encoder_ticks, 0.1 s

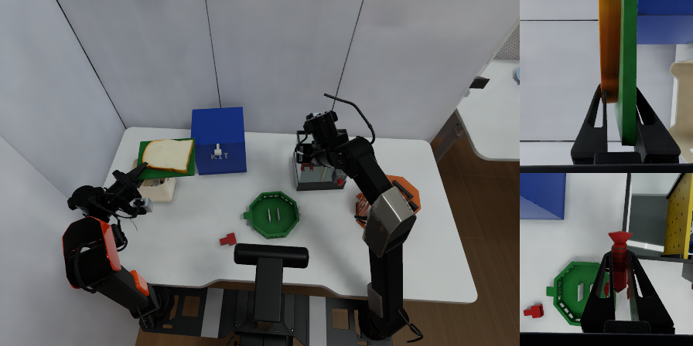R joints 33 118 -133 65 -7 23, 391 -99 230, 61 24 -76, 19 -97 -15, 13. L joints 31 90 -18 -76 -62 86, 327 355 205, 87 -50 0, 0 -1 -100, 18. Camera -150 5 933, 55 3 -84, 6 -100 0
2428,3395,531,2783,1965,2307,13,2396,3075,1843,1187,1338,3032,18

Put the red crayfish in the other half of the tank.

2397,3414,561,2712,1934,2269,0,2396,3075,1843,1187,1338,3032,0
